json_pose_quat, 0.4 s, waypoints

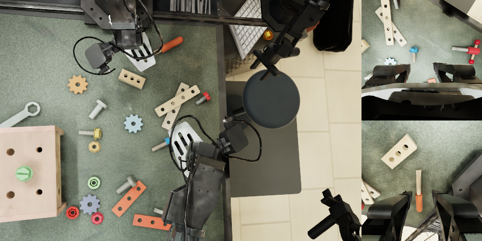R -59 -286 95, -18 -13 -98, 50 -87 2, 31. L -152 -3 181, -9 -11 -99, -49 87 -5, 39. Camera -2 0 860, -21 -12 -97, -98 2 21
{"right": {"position": [-0.059, -0.286, 0.095], "rotation": [0.038, 0.961, 0.255, -0.104], "gripper": 0.031}, "left": {"position": [-0.152, -0.003, 0.181], "rotation": [0.056, 0.252, -0.965, 0.042], "gripper": 0.039}}

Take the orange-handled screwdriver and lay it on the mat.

{"right": {"position": [-0.056, -0.278, 0.101], "rotation": [0.024, 0.961, 0.254, -0.104], "gripper": 0.032}, "left": {"rotation": [0.057, 0.252, -0.965, 0.040], "gripper": 0.040}}
